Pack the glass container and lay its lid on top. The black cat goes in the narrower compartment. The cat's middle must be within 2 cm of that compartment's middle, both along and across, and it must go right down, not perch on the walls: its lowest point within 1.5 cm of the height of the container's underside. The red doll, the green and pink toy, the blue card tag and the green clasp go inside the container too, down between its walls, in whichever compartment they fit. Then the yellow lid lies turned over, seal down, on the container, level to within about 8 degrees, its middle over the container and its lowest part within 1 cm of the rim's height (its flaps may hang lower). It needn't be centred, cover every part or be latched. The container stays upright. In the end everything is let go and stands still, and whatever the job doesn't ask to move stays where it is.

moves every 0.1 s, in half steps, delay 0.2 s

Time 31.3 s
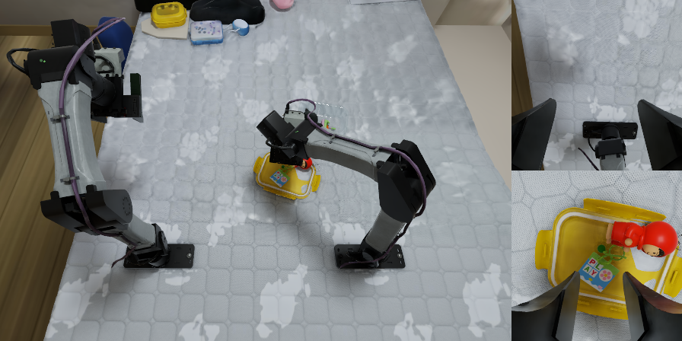C563 R530696363506585553599501487046 L422642360498589546600501501087

R508492498
hold
hold
hold
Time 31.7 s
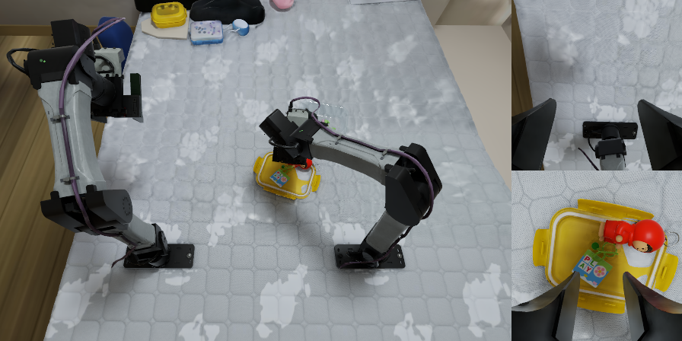C563 R532693362508584554599500486046 L422642360498589546600501501087

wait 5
R496526504
R494552506502502502500
R494580506
R492598506
R489596513
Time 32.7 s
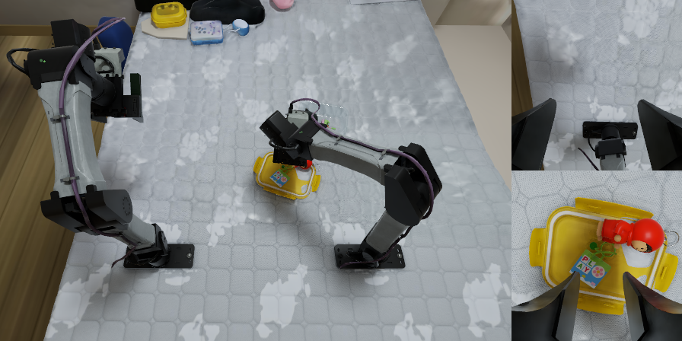C563 R532696362508584554599499486046 L422642360498589546600501501087

R487586515504502504500
R487566513504502506500
R489554513504502504500
R492540508
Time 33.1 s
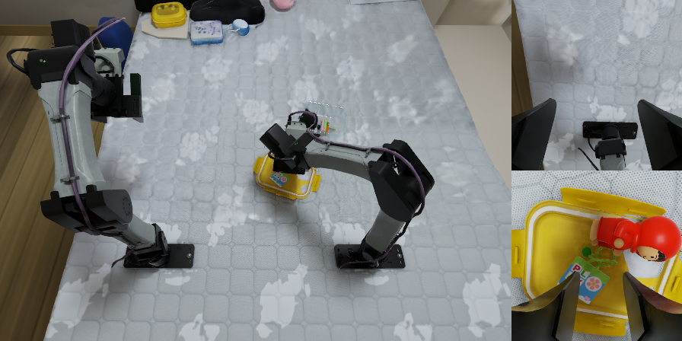C563 R533708361509584553599498486046 L422642360498589546600501501087

R494534504
R498528502
R498526502
R500526502
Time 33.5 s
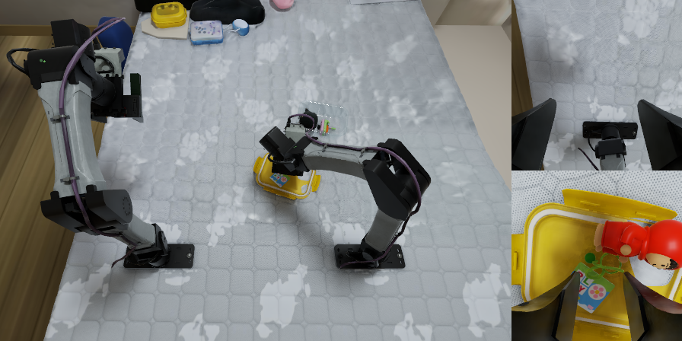C563 R532710362508584554599500486046 L422642360498589546600501501087

R500526500
R500526500498502498494
R500524500498502498494
R498514500498500498488
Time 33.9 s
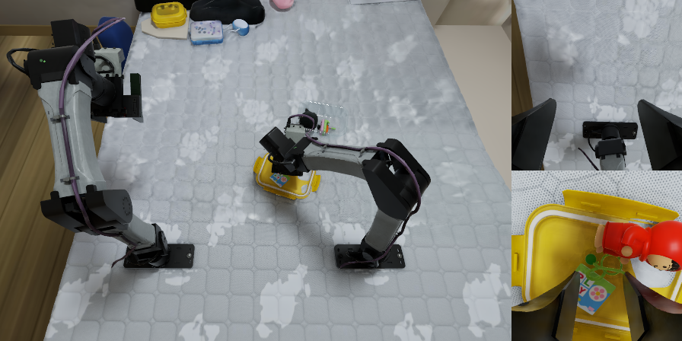C563 R532711362508584554599500486045 L422642360498589546600501501087

R498504500500500500488
R500502500500500500488
R502502500500500500488
R502502498500500500488
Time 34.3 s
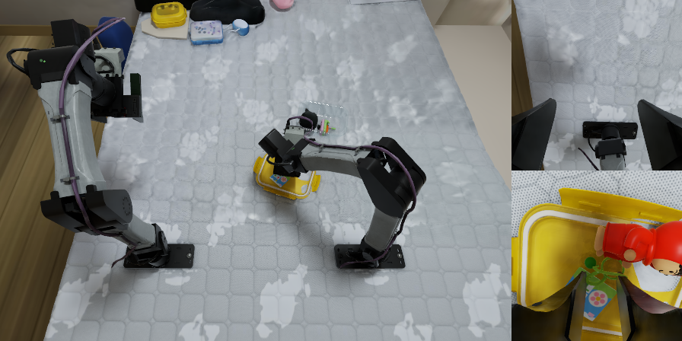C563 R532714362509584554599499485031 L422642360498589546600501501087

R502502498500500500494
R502502498498500500494
R502480498498500500494
R502456496498500500504
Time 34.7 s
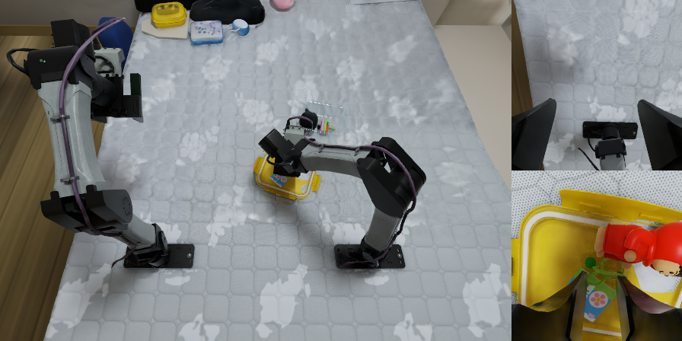C563 R532714363509584554599500485031 L422642360498589546600501501087

R502414498
R500372500
R507342518
R526338529500500506500
R550386539494500504500
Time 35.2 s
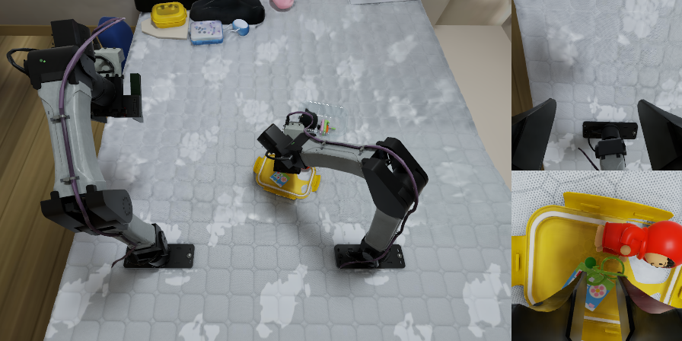C563 R531706363509584554599499485031 L422642360498589546600501501087

R571436548486498503500
R571470550484494505500
R559474555484492509500
R545474562489488511500
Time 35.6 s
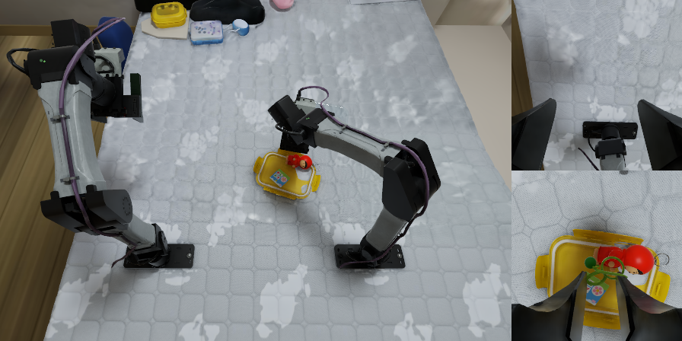C563 R538692372509584554598502480031 L422642360498589546600501501087

R540478566489488513500
R542486566489488511500
R542486566489488513500
R542484568489488513500
